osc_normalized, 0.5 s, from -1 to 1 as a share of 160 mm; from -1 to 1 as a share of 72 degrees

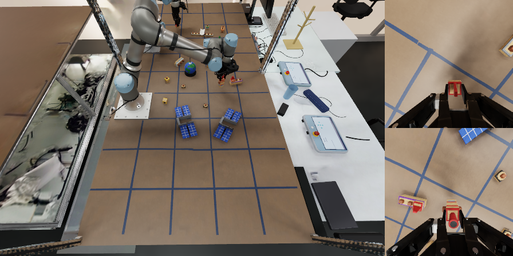R 651 -221 124, -1 4 -100, -90 -45 -1, 31. L 278 615 63, 0 0 -100, 54 -84 0, 30. Camera 434 -1131 991, -1 49 -87, 100 -1 -1

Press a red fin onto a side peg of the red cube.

[-0.056, 0.174, 0.030, 0.043, 0.030, -0.323, 0.99, 0.000, 0.000, 0.000, 0.000, 0.000, 0.000, 1.00]
